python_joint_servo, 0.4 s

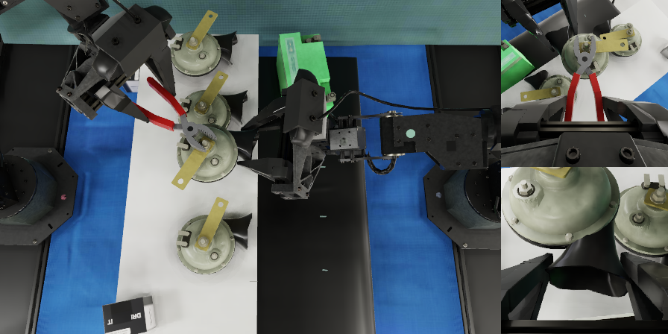R joints -1 -11 29 -19 11 21, 27 5 269, 9 88 -47, 99 -10 0, 48. L joints 29 -14 4 -29 87 63, 67 127 329, -33 -39 -86, -80 60 3, 47. Camera -166 -4 811, 28 0 -96, 1 -100 0
right.servo_j([-0.017, -0.188, 0.499, -0.329, 0.193, 0.365])
right.gripper.move(0.048)
left.servo_j([0.502, -0.238, 0.077, -0.506, 1.520, 1.106])
left.gripper.move(0.047)

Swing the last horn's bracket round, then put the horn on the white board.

right.gripper.move(0.004)
left.servo_j([0.493, -0.238, 0.097, -0.508, 1.506, 1.116])
left.gripper.move(0.044)
